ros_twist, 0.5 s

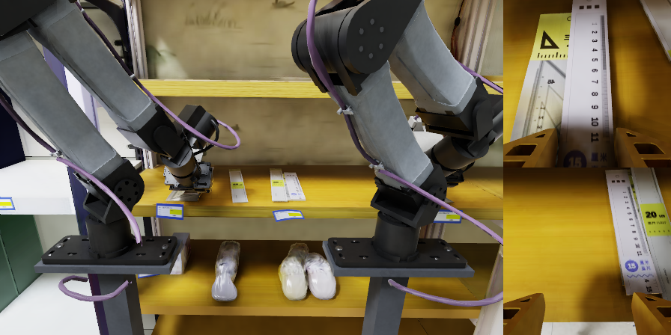R 186 -341 63, 79 0 -62, 0 -100 0, 55. L 238 141 27, 78 2 -63, -2 -100 -6, 35. Camera -414 -8 282, 95 2 -31, 2 -100 0

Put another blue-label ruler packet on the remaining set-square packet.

right_twist: {linear: {x: 0.000, y: 0.000, z: 0.000}, angular: {x: 0.00, y: 0.00, z: 0.00}}
right_gripper: {position: 0.056}
left_twist: {linear: {x: 0.001, y: 0.000, z: -0.012}, angular: {x: 0.00, y: 0.01, z: 0.01}}
left_gripper: {position: 0.048}
